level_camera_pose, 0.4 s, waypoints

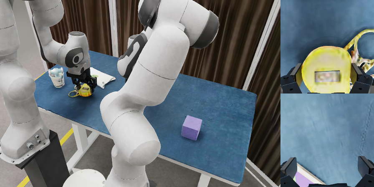R -3 801 955, 1 100 0, 75 -1 -67, 85. L -284 826 1029, -1 100 0, -96 -1 27, 64. Camera 856, 1 64 77, 100 -1 0
R499700489501600500575499433085 L429707507499600500404499527064

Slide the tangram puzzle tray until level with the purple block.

R539690482500600500569500428085 L460692491500600500404500527024
